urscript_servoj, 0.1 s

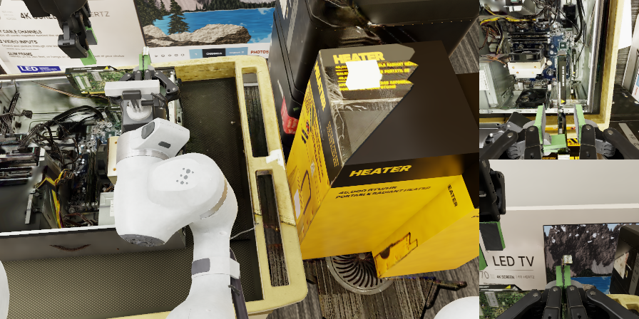R joints -66 -92 91 -117 -9 181 103, 607 157 310, 100 -3 1, -3 -100 -1, 3. L joints 18 12 -26 -94 5 104 -96, 615 250 350, -2 0 -100, 100 -4 -2, 39. Camera 77 39 957, 43 -5 -90, -11 -99 0
servoj([-1.1586, -1.6063, 1.5909, -2.0365, -0.1636, 3.1646, 1.7955]) # right
rq_move(247) # right
servoj([0.3213, 0.2124, -0.4595, -1.6369, 0.0850, 1.8137, -1.6693]) # left
rq_move(141) # left

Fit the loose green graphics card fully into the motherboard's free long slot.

servoj([-1.1560, -1.5850, 1.5988, -2.0402, -0.1691, 3.1629, 1.7907]) # right
rq_move(254) # right
servoj([0.3212, 0.2221, -0.4580, -1.6856, 0.0885, 1.8720, -1.6728]) # left
